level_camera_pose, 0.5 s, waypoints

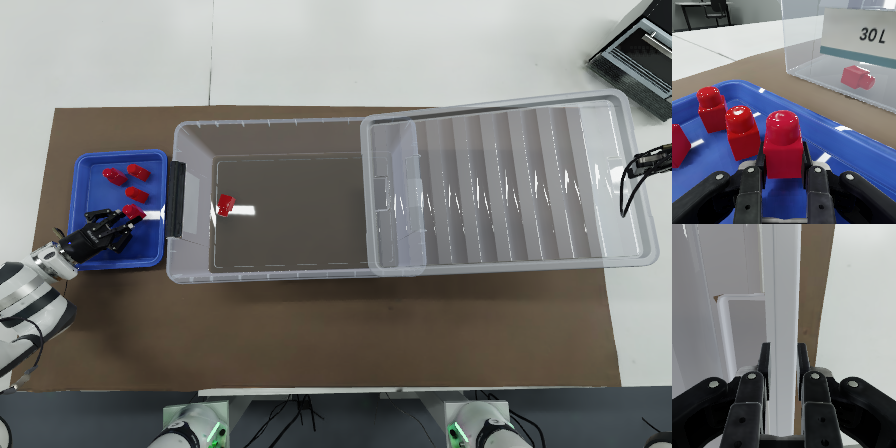R 638 620 217, 12 99 0, 99 -12 5, 21. L -545 843 168, 68 34 65, 70 -1 -72, 32. Camera 879, 1 99 17, 100 -1 0
R660655304512599500599488505021 L364711292568534565570499428032

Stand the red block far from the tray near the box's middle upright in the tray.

R660655304512599500599488505000 L363715293566536566570500429006
